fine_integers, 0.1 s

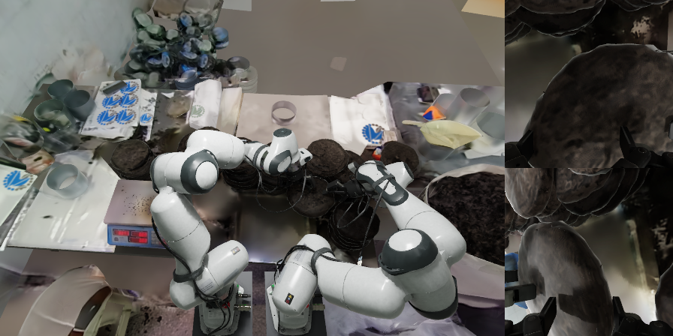R 369 -330 282, 10 61 -78, -28 -74 -61, 65. L 401 -205 271, -22 -30 -93, -23 -91 34, 90. Camera -189 16 1408, 53 -1 -85, -1 -100 0
36863,-33012,28202,-24412,3947,-54,6510,40064,-20528,27078,27740,-3816,-2518,8960

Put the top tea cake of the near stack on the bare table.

37547,-26002,28745,-24076,3724,405,6452,38322,-21045,28451,27192,-3232,-2212,8959
